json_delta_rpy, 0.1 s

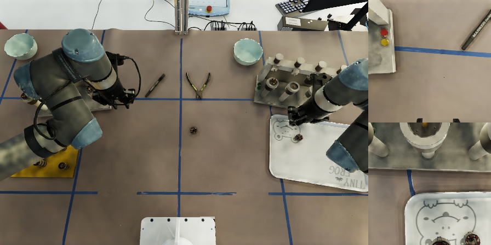R 453 -437 107, 0 0 -100, -19 -98 0, 24. L 504 205 141, 0 0 -100, 7 -100 0, 39. Camera 186 -21 802, 35 0 -93, 0 -100 0

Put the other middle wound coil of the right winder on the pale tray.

{"right": {"position": {"x": 0.1, "y": 0.1, "z": -9.1}, "grip": 0.00}, "left": {"position": {"x": 5.1, "y": 26.4, "z": 4.2}, "rotation": {"roll": 0.0, "pitch": 0.0, "yaw": 0.4}}}
